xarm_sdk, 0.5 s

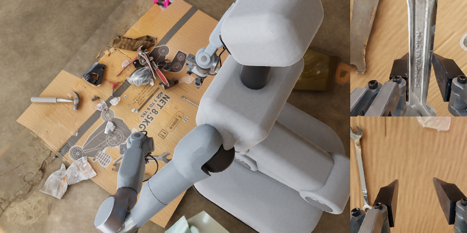R 209 -209 71, -1 1 -100, 5 -100 -1, 42. L 233 282 81, -4 3 -100, 57 -82 -5, 25. Camera 16 368 1450, 15 -24 -96, -85 -53 0
right.set_servo_cartesian([209.3, -208.7, 71.1, -179.5, 0.3, 2.8])
right.set_gripper_position(348)
left.set_servo_cartesian([233.2, 282.0, 80.7, -177.3, 0.8, 35.1])
left.set_gripper_position(207)

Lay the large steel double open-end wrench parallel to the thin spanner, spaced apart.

right.set_servo_cartesian([220.1, -288.7, 70.3, -180.1, 0.2, 5.1])
right.set_gripper_position(356)
left.set_servo_cartesian([235.2, 202.0, 80.0, -177.2, 1.4, 25.6])
left.set_gripper_position(0)
